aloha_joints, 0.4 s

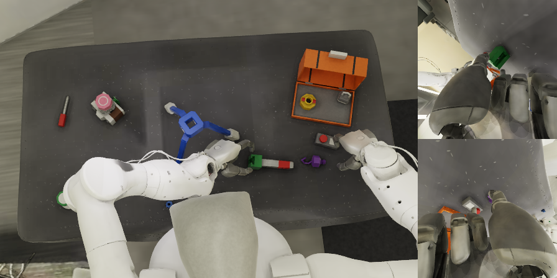R joints 68 -92 -4 105 -102 11 -1, 352 -404 62, -11 6 -99, -99 10 11, 52, tips -53 -67 198, -50 -127 197, -23 -77 97, -4 -81 91, 15 -88 82. L joints 90 -15 -41 94 -53 -34 -15, 367 -124 49, -16 -60 -78, 98 -20 -4, 51, tips -49 68 200, -47 129 199, -21 75 100, -1 76 94, 18 83 84. Camera 75 26 1538, 24 -2 -97, -10 -100 0
[1.564, -0.260, -0.715, 1.646, -0.933, -0.592, -0.267, 0.52, -0.049, 0.068, 0.200, -0.047, 0.129, 0.199, -0.021, 0.075, 0.100, -0.001, 0.076, 0.094, 0.018, 0.083, 0.084, 1.194, -1.614, -0.074, 1.830, -1.780, 0.194, -0.018, 0.55, -0.053, -0.067, 0.198, -0.050, -0.127, 0.197, -0.023, -0.077, 0.097, -0.004, -0.081, 0.091, 0.015, -0.088, 0.082]

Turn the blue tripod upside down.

[1.605, -0.299, -0.711, 1.699, -0.937, -0.582, -0.248, 0.54, -0.049, 0.068, 0.200, -0.047, 0.129, 0.199, -0.021, 0.075, 0.100, -0.001, 0.076, 0.094, 0.018, 0.083, 0.084, 1.194, -1.614, -0.074, 1.830, -1.780, 0.194, -0.018, 0.56, -0.053, -0.067, 0.198, -0.050, -0.127, 0.197, -0.023, -0.077, 0.097, -0.004, -0.081, 0.091, 0.015, -0.088, 0.082]
